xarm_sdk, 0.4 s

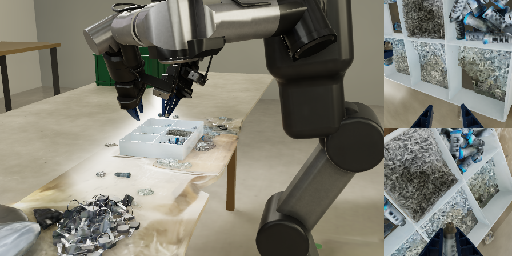R 383 -29 87, 14 55 -83, 43 72 55, 11. L 417 96 115, 1 -56 -83, -1 83 -56, 26. Camera -56 1169 401, 27 -92 -27, -96 -28 0
right.set_servo_cartesian([382.7, -28.7, 87.4, 146.5, -7.8, 154.4])
right.set_gripper_position(92)
left.set_servo_cartesian([417.3, 96.2, 115.1, -146.3, 0.3, -178.8])
left.set_gripper_position(216)

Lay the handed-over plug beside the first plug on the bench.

right.set_servo_cartesian([402.2, -6.0, 94.3, 134.9, -1.6, 176.2])
right.set_gripper_position(0)
left.set_servo_cartesian([421.3, 44.0, 119.2, -134.9, 0.0, -179.3])
left.set_gripper_position(222)
